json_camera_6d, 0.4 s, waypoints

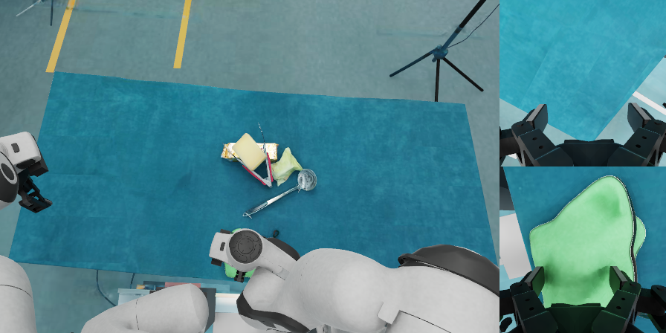R -14 273 1024, -2 33 94, 26 -91 32, 70. L -504 52 833, -1 32 95, 51 81 -27, 85. Camera 1109, 1 -33 -94
{"right": {"position": [-0.014, 0.273, 1.024], "rotation": [-0.966, -0.248, 0.069, 0.256, -0.911, 0.322], "gripper": 0.070}, "left": {"position": [-0.504, 0.052, 0.833], "rotation": [0.858, -0.481, 0.177, 0.513, 0.815, -0.272], "gripper": 0.085}}

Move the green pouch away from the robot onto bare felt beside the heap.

{"right": {"position": [-0.011, 0.278, 1.034], "rotation": [-0.964, -0.255, 0.074, 0.265, -0.908, 0.324], "gripper": 0.070}, "left": {"position": [-0.504, 0.052, 0.833], "rotation": [0.858, -0.482, 0.177, 0.513, 0.815, -0.271], "gripper": 0.085}}
